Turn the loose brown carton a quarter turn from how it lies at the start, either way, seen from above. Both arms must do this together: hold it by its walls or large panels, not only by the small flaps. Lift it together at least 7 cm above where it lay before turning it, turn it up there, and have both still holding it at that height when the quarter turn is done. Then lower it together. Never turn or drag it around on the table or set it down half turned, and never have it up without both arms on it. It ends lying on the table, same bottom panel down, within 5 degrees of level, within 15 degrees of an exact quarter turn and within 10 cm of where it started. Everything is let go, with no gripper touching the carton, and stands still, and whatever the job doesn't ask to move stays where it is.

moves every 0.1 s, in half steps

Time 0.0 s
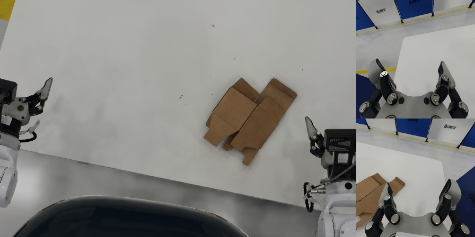C578 R585726299506518598599485497116e575695161 L423721324520517597596517477116e397693186

L506498501e498500502
L524492508503504495500e498502511
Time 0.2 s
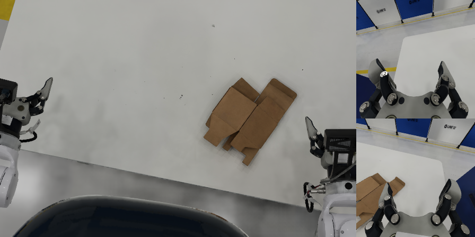C578 R585726299506518598599485497116e575695161 L424721324520517597596517477116e397693187

L551484513505510493500e496504521
L575476518508514488500e494504532
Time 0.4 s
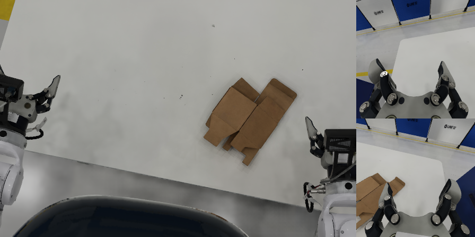C578 R585726299506518598599485497116e575695161 L430719325524514596595514474116e397694189

L595470519510518486500e492504542
L611466517510522486500e489502551
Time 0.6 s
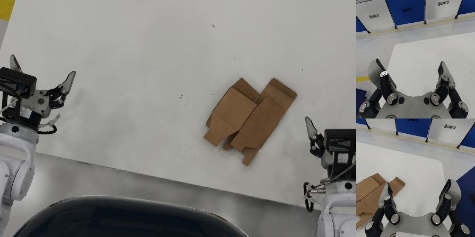C578 R585726299506518598599485497116e575695161 L440716327531509595594510468116e396694194

L623464513509524484500e487500560
L629462506509524484500e486496566
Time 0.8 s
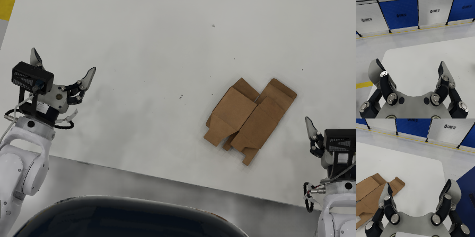C578 R585726299506518598599485497116e575695161 L452712328539504592592505461116e395694199

L630468498508526486500e485492570
L626474488506528489500e483488572
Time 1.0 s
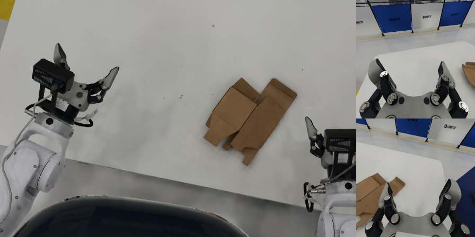C578 R585726299506518598599485497116e575695161 L465709327547500588588501453116e393693206

L615484482504528491500e484482574
L603494474503526493500e482476575
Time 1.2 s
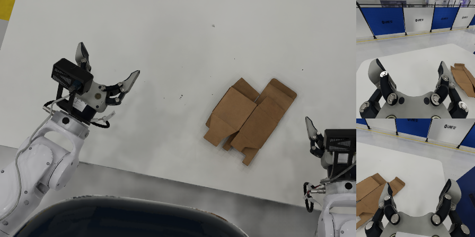C578 R585726299506518598599485497116e575695161 L476708325555497583583499445116e391691214

L586506471502522498500e481472573
L568518471501520504500e481466569
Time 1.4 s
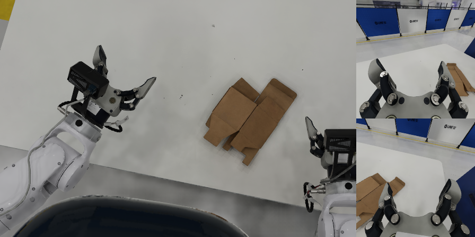C578 R585726299506518598599485497116e575695161 L484708322561496579579498439116e389688221

L546530473499518506500e480462565
L522538477498514511500e479456561
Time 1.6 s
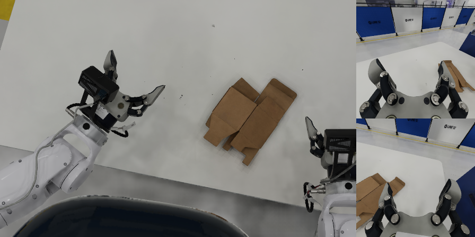C578 R585726299506518598599485497116e575695161 L488712320565498576576499435116e387685227

L501548482497508515500e478454555
L481550487497504515500e479452549
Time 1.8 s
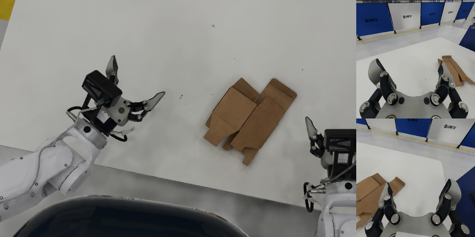C578 R585726299506518598599485497116e575695161 L487716318567502575575501433116e385680232

L464552493497502517500e479452541
L449550500499500518500e480454534
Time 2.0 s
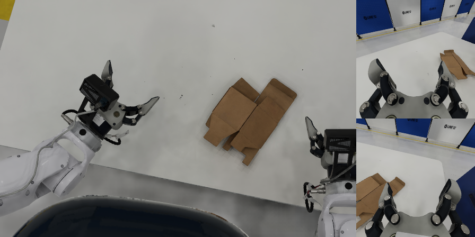C578 R585726299506518598599485497116e575695161 L483722317567507574574505433116e383675236

L440544503499498518500e481456528
L436540506499496518500e482458524
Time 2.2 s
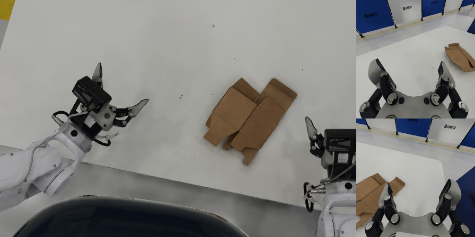C578 R585726299506518598599485497116e575695161 L477726318565511575575509434116e381671239

L435534510501494516500e485464519
L439528510501494514500e488470514
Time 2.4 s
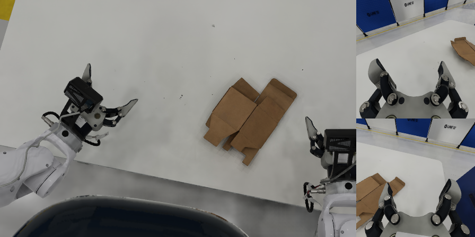C578 R585726299506518598599485497116e575695161 L471729319563514576575513436116e380668240

L447522508500494512500e490474510
L460514506501496508500e493482507
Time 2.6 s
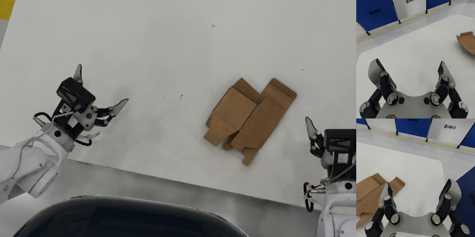C578 R585726299506518598599485497116e575695161 L466731319561516578576516437116e379666241

L476508504e497490505
L488502502e498494502
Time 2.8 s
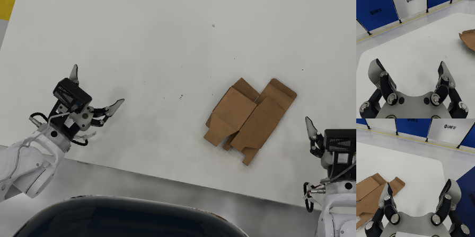C578 R585726299506518598599485497116e575695161 L464732319560517578576517437116e379665242

L494500503
hold
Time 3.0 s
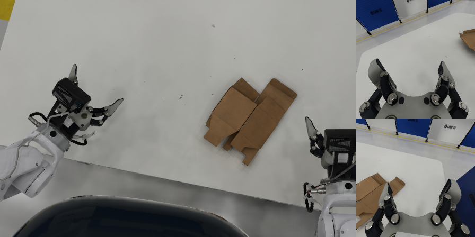C578 R585726299506518598599485497116e575695161 L464732320560517578576517437116e379664242

hold
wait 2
R485498499499498494492 L510496500495504497491
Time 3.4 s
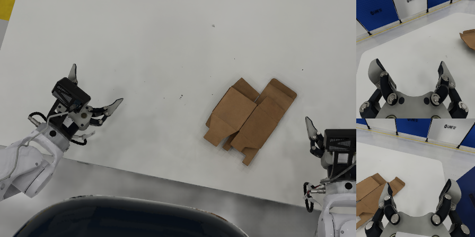C578 R585726299506518598599485497115e575695161 L464732320561517578576516437115e379664242

R471496497498498488492 L522492498491508494491
R444498496496496478477 L540490496483512487476
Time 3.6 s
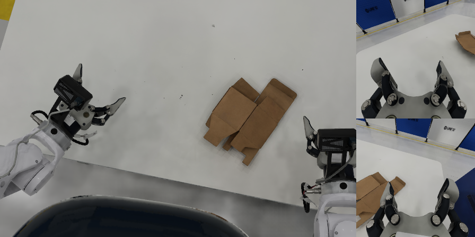C578 R582726299507519598598478498106e575695160 L467732319564519574574510434106e379664242

R427502493494494471481 L552492496476516480481
R407506493493490465465 L569492497469520477464
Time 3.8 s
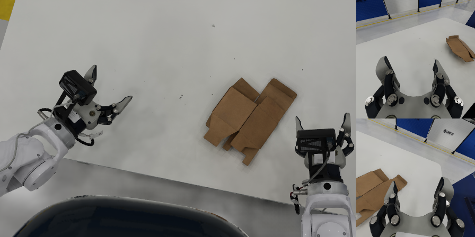C578 R575726298507520598594466500088e574695160 L473731318570521568570497428088e380664244

R397510491493488463474 L575496498465520478474
R391516492493488461461 L581500497463520478460
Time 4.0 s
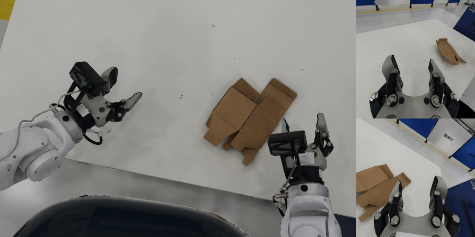C578 R565728297507522597588452505065e573695160 L481731317577524559564482425064e382664246

R391518494494488460474 L581506497461518479472
R391522496495488462480 L581514497460514483474
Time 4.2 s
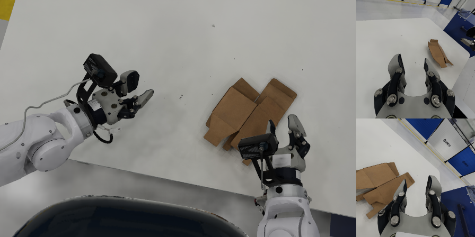C578 R555729296506523597579440509045e572697161 L489733316582526551557466425043e386666249

R395530494493488463492 L581518497459514486488
R397538493493488461500 L583526496457512486494
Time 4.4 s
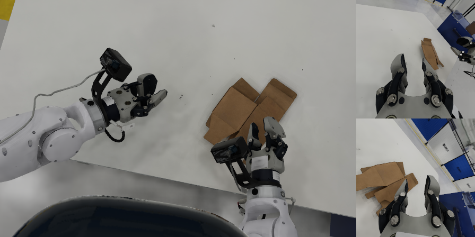C578 R548732296506525597572432513041e570698163 L495734315585528544552455428035e390667251

R397540495493488461500 L581530499457508488500
R397546495493490463500 L581538497460506491500
